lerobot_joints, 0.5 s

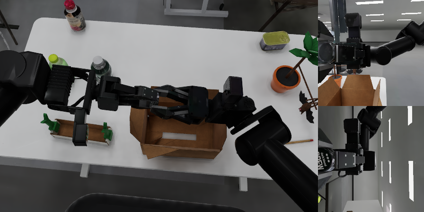R joints -33 -32 58 -83 -51 -18 55, 399 48 312, -9 98 17, 100 9 0, 37. L joints -32 47 -39 -88 -43 -62 -3, 398 63 316, 8 -98 -17, 0 17 -99, 36. Camera 140 4 896, 39 6 -92, 15 -99 0
{"right_j1.pos": -32.6, "right_j2.pos": -32.1, "right_j3.pos": 58.3, "right_j4.pos": -82.9, "right_j5.pos": -51.2, "right_j6.pos": -18.4, "right_j7.pos": 55.2, "right_grip.pos": 35, "left_j1.pos": -32.3, "left_j2.pos": 46.8, "left_j3.pos": -38.7, "left_j4.pos": -88.2, "left_j5.pos": -42.9, "left_j6.pos": -61.7, "left_j7.pos": -3.4, "left_grip.pos": 34}

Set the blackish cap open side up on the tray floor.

{"right_j1.pos": -32.6, "right_j2.pos": -32.1, "right_j3.pos": 58.3, "right_j4.pos": -82.9, "right_j5.pos": -51.2, "right_j6.pos": -18.4, "right_j7.pos": 55.2, "right_grip.pos": 53, "left_j1.pos": -32.3, "left_j2.pos": 46.7, "left_j3.pos": -38.7, "left_j4.pos": -88.1, "left_j5.pos": -43.1, "left_j6.pos": -61.7, "left_j7.pos": -3.2, "left_grip.pos": 25}
